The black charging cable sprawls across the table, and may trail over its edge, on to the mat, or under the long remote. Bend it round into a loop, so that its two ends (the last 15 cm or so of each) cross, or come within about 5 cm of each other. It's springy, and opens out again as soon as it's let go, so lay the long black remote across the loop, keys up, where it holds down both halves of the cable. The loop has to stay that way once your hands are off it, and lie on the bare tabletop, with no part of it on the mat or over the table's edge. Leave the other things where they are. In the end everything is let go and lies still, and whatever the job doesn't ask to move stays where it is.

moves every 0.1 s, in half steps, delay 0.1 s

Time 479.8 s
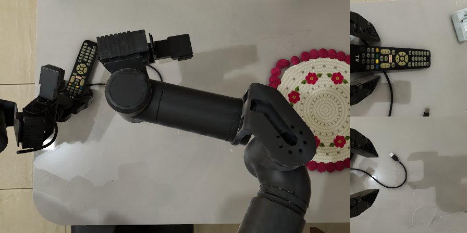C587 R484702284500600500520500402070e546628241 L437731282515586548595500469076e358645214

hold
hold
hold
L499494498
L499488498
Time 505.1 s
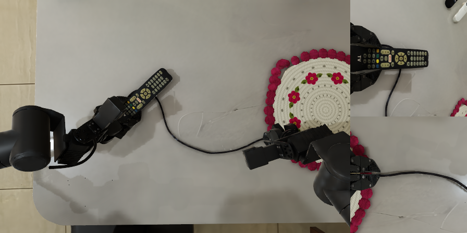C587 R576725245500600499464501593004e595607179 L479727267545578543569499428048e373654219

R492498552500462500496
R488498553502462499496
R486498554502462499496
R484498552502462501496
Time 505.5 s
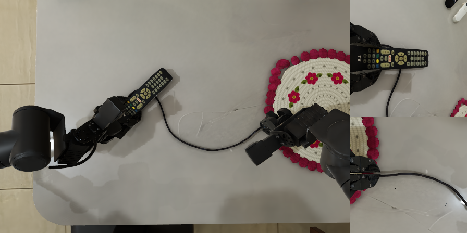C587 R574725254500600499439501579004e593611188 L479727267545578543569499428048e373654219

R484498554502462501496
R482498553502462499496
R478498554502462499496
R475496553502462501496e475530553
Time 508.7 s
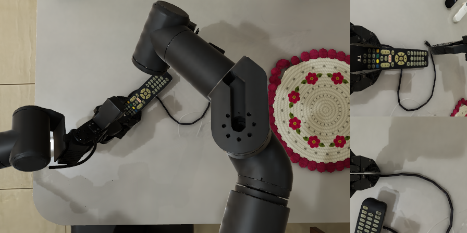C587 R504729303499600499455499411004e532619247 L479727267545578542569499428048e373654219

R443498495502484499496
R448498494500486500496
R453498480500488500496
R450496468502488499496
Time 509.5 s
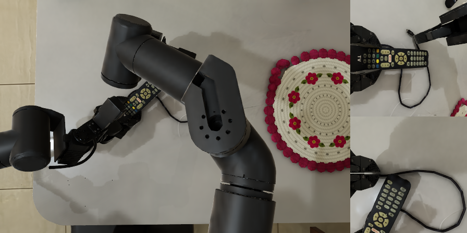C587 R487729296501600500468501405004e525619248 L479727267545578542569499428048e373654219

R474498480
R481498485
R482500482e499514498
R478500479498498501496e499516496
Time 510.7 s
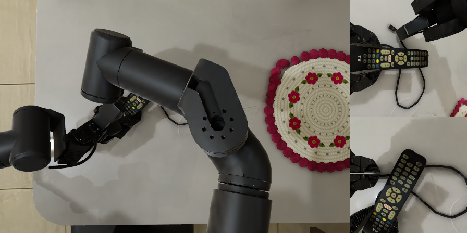C587 R478729288500600501472501404004e524621248 L479727267545578542569499428048e373654219

R497500497
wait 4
R498502501 L501504502497500503490
R498504501 L501506502492500508490
R500506500 L501506502491500511490
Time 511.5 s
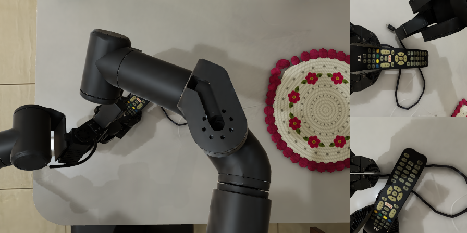C587 R477729287500600500472500404004e524621248 L479727267544580541569499428048e374654220

R502506501 L501506502491500511490
R502504501500500500514 L501504502495500505523
R502502501500500500513 L501500502499500502523
R501502502500500500511 L500500500500500500520
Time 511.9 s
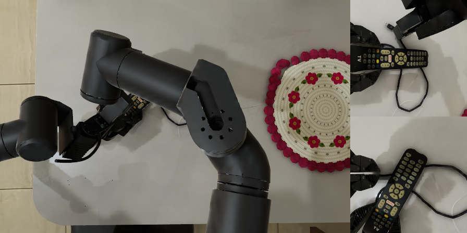C587 R477730287500600500472500404009e524622248 L479728267539584537570499428055e378653223

L500500500500500500509
hold
hold
hold
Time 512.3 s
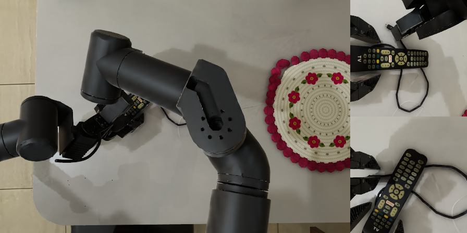C587 R477730287500600500472500404016e524621248 L479728267539584537570499428069e378653223

hold
R500472500 L489476491
R500442500 L480454481
R505420511 L477440486
R513416515 L478438488
R536412525 L471420494
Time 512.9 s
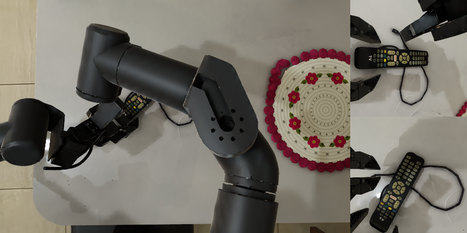C587 R478720287500600499472499404016e527615248 L475720263539585536570499428069e373650222

R555408534 L466406499
R570406543 L467396507
R567406539 L467396507e470464504
R541440526e524444491 L480434510e484482500
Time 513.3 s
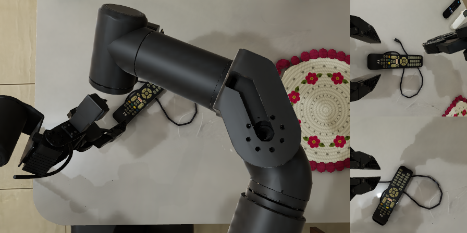C587 R488702292500600499472499404016e534604248 L468702261539585536570498428069e367644223

R516476514e505472496 L494476510
R505496503
hold
hold
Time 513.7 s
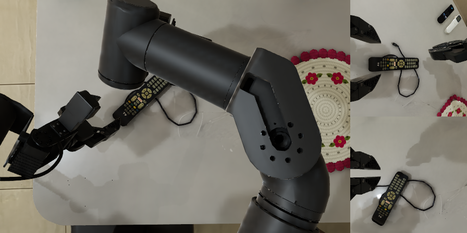C587 R492698294500600500472500404016e537598247 L467696263539584537570499428069e365642223

hold
hold
hold
hold
hold
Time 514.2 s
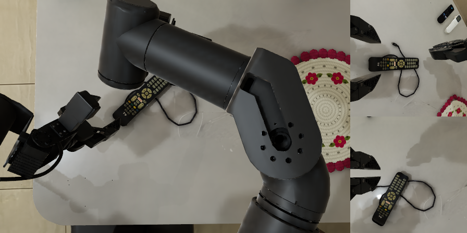C587 R492697295500600500472500404016e537598247 L467696263539584537570499428069e365642223

hold
hold
hold
hold
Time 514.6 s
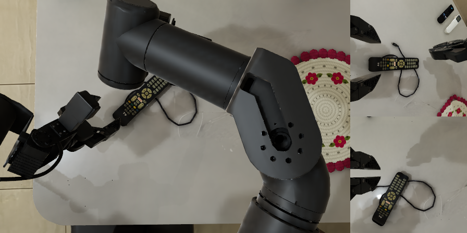C587 R492697295500600500472500404016e537598247 L467696263539584537570499428069e365642223

hold
hold
hold
hold
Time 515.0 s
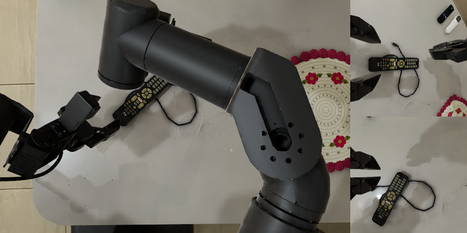C587 R492697295500600500472500404016e537598247 L467696263539584537570499428069e365642223

done
